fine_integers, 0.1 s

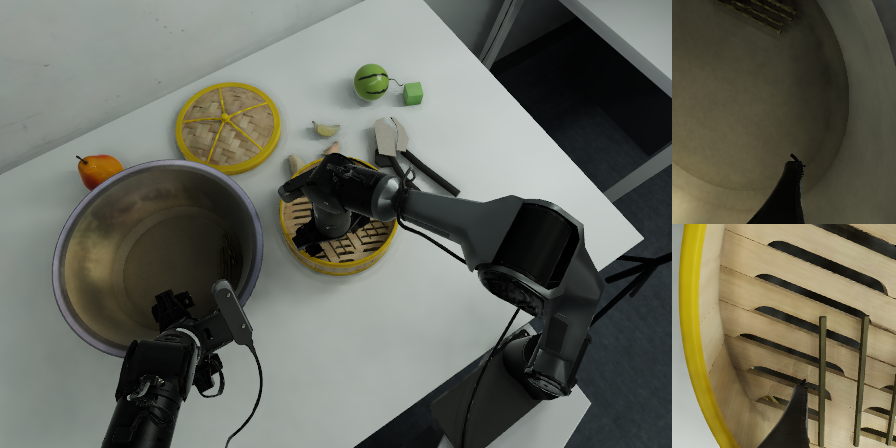R 354 -136 50, -2 -1 -100, -1 -100 1, 68. L 323 136 108, 32 -1 -95, -94 10 -32, 71. Camera 144 1 783, 29 -20 -94, -54 -84 1
35374,-13619,5023,31309,-187,-269,6756,32286,13630,10821,-19327,21447,-3320,7088

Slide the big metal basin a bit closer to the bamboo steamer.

35378,-13622,5045,31311,-163,-268,6758,33124,13695,9096,-19262,21396,-3378,3016
